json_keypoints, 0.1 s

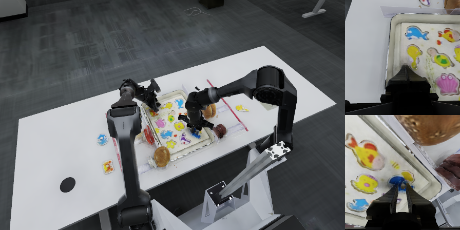R 229 -57 25, -13 -2 -99, -75 -66 11, 18. L 461 40 21, 1 -55 -83, -100 -3 1, 0. Camera -97 217 748, 52 -24 -82, -43 -90 0
{"right": {"points": [244.2, -54.4, 144.1, 243.4, -44.0, 23.0, 214.8, -69.1, 27.1]}, "left": {"points": [459.0, 105.9, 121.0, 450.6, 39.2, 21.0, 470.6, 39.8, 20.9]}}

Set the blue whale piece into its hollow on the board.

{"right": {"points": [243.8, -55.5, 147.7, 246.0, -42.2, 26.3, 212.0, -71.8, 30.9]}}
